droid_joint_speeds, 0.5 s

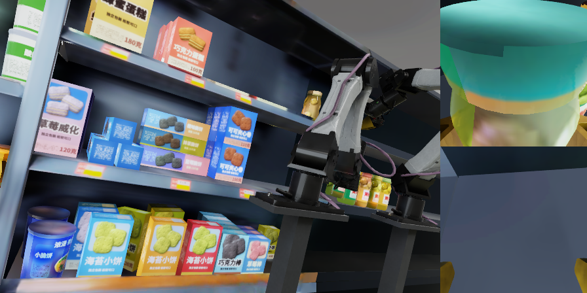R joints -19 53 65 -48 -15 -9, 277 -260 305, 82 0 -57, -2 -100 -2, 94. L joints -67 118 41 62 -21 -5, 242 -206 75, 68 -69 -24, -71 -70 0, 62. Camera -401 646 91, 88 -47 1, -46 -86 23

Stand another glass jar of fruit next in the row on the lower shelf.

[0.00, 0.00, 0.00, 0.00, 0.00, 0.00, 0.00, 0.01, 0.18, -0.01, 0.11, -0.01, 0.01, 0.53]
